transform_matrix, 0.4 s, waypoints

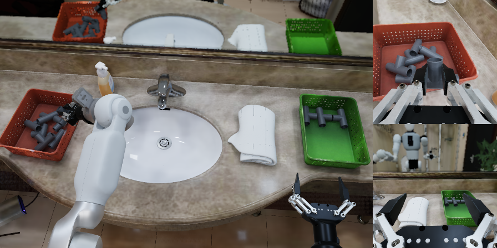R 427 -315 265, 100 -3 2, -3 -100 0, 103. L 655 451 140, 36 78 -52, 93 -34 13, 23. Camera 63 -14 1001, 55 5 -83, 8 -100 0
right matrix: -0.024 -0.032 0.999 0.427 0.005 -0.999 -0.031 -0.315 1.000 0.005 0.025 0.265; gripper: 0.103
left matrix: 0.078 0.930 0.358 0.655 0.526 -0.343 0.778 0.451 0.847 0.127 -0.517 0.140; gripper: 0.023

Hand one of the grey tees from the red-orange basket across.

right matrix: -0.024 -0.007 1.000 0.430 -0.013 -1.000 -0.007 -0.312 1.000 -0.013 0.024 0.263
left matrix: 0.068 0.919 0.389 0.652 0.548 -0.360 0.755 0.442 0.834 0.162 -0.528 0.142; gripper: 0.000
